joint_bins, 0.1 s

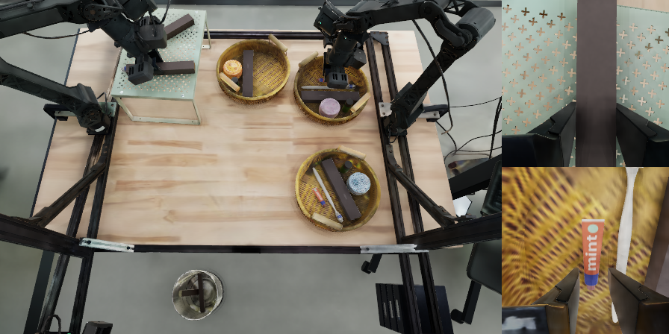R joints -45 92 49 -43 -5 136, 177 -258 35, -1 13 -99, -100 2 2, 21. L joints 30 66 58 -63 9 24, 99 240 175, 3 -37 -93, -100 -8 0, 27. Camera -438 -11 854, 34 0 -94, 0 -100 0

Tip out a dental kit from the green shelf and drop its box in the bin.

128 125 130 123 128 128 64 128 128 130 126 128 128 71
